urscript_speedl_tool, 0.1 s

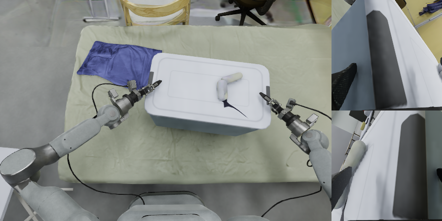R 475 907 405, -52 28 80, 55 83 7, 100. L -44 902 474, 71 27 65, 51 -84 -20, 100. Camera 1297, 0 94 34, 100 0 0

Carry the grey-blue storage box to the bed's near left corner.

speedl(in_tool([-0.048, -0.035, 0.037, -0.03, -0.03, 0.00]), a=5) # right
rq_move(0) # right
speedl(in_tool([-0.007, -0.015, -0.097, 0.02, 0.01, -0.03]), a=5) # left
rq_move(0) # left
